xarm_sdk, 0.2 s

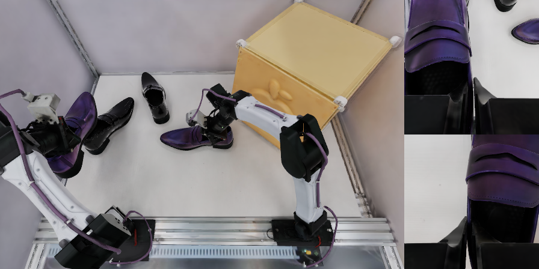R 316 0 72, -10 51 -86, 99 2 -11, 5. L 215 404 281, 77 -12 -63, -6 -99 11, 5. Camera -114 16 859, 51 3 -86, 1 -100 -3
right.set_servo_cartesian([316.3, 0.1, 72.1, -173.0, -30.5, 87.5])
right.set_gripper_position(47)
left.set_servo_cartesian([214.8, 404.3, 281.5, 169.8, -50.3, 4.6])
left.set_gripper_position(51)

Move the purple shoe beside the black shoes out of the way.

right.set_servo_cartesian([322.9, 9.0, 107.2, -176.2, -33.1, 89.6])
right.set_gripper_position(0)
left.set_servo_cartesian([217.5, 405.1, 286.2, 170.6, -51.7, 3.5])
left.set_gripper_position(0)
